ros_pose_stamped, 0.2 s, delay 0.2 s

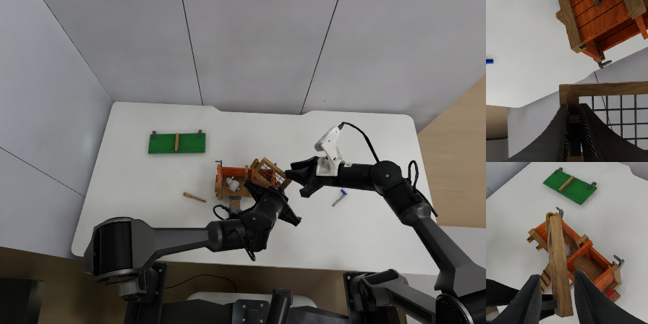R 262 -86 285, 29 77 -56, 77 -54 -34, 24. L 226 -54 218, 64 -30 -71, 56 81 17, 8. Camera -32 36 968, 42 1 -91, 4 -100 1
right_pose: {position: {x: 0.2619, y: -0.0856, z: 0.2852}, orientation: {x: -0.816, y: -0.340, z: -0.321, w: 0.340}}
right_gripper: {position: 0.0241}
left_pose: {position: {x: 0.2261, y: -0.0544, z: 0.2183}, orientation: {x: 0.307, y: 0.872, z: -0.037, w: 0.380}}
left_gripper: {position: 0.0078}

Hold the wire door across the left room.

right_pose: {position: {x: 0.2631, y: -0.0854, z: 0.2823}, orientation: {x: -0.817, y: -0.340, z: -0.319, w: 0.340}}
right_gripper: {position: 0.0243}
left_pose: {position: {x: 0.2245, y: -0.0605, z: 0.2281}, orientation: {x: 0.339, y: 0.850, z: -0.034, w: 0.402}}
left_gripper: {position: 0.0004}
